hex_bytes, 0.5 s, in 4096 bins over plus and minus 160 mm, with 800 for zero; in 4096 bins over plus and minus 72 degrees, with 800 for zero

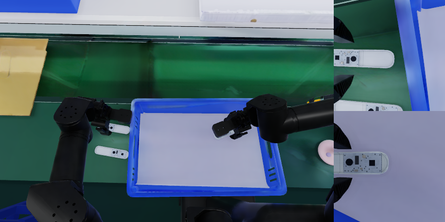R 285 846 213, 0 100 0, -38 0 93, 47. L -250 818 227, -1 100 1, -15 0 -99, 55. Camera 869, 0 94 34, 100 0 0

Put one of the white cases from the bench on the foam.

79D7985CA8008008007E581C8029A07F681081169A
